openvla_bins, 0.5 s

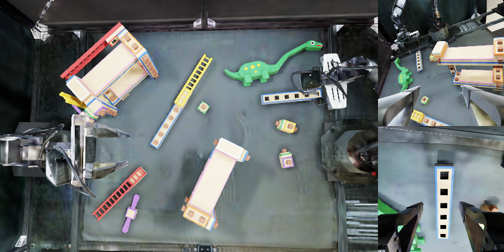R 377 -110 787, -20 11 97, 9 99 -10, 53. L -147 53 572, 94 4 33, -12 97 22, 54. Camera 862, -6 -10 -99

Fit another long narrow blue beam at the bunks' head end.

128 128 128 128 128 127 226 128 128 128 128 128 128 227
